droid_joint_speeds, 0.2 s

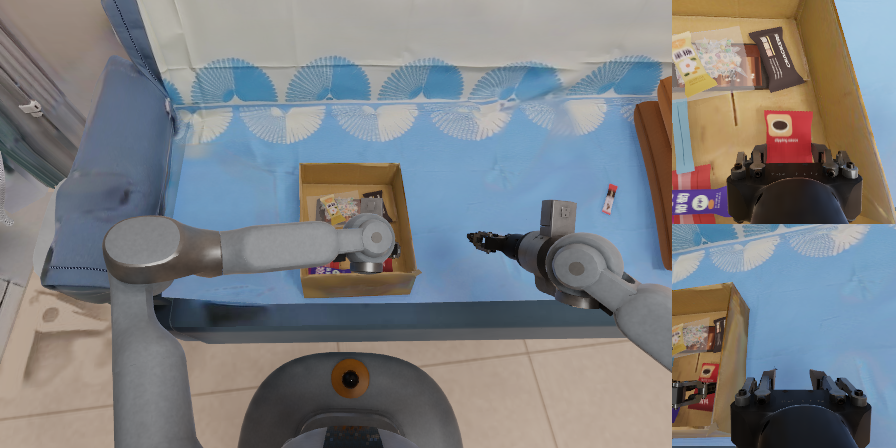R joints -105 -13 60 121 138 -30 38, 470 -284 172, 49 19 -85, 0 -98 -21, 44. L joints 158 73 -105 -95 -156 9 -62, 481 -81 45, 26 -17 -95, -10 -98 15, 56. Camera 147 7 966, 41 2 -91, 1 -100 -2

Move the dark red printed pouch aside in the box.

[0.27, -0.12, -0.34, -0.02, 0.01, 0.08, -0.13, 0.56, -0.14, -0.17, -0.08, -0.17, -0.08, 0.02, -0.07, 0.51]
